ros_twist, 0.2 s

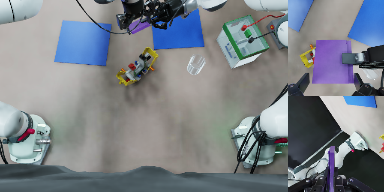R 405 -3 290, -46 89 -8, -54 -34 -77, 12. L 367 18 314, -9 -15 -98, 46 -88 9, 88. Camera -172 1 1146, 29 0 -96, 1 -100 1

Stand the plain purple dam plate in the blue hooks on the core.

right_twist: {linear: {x: 0.000, y: 0.000, z: 0.000}, angular: {x: 0.00, y: 0.00, z: 0.00}}
right_gripper: {position: 0.000}
left_twist: {linear: {x: 0.001, y: -0.002, z: 0.000}, angular: {x: 0.00, y: 0.00, z: 0.00}}
left_gripper: {position: 0.088}
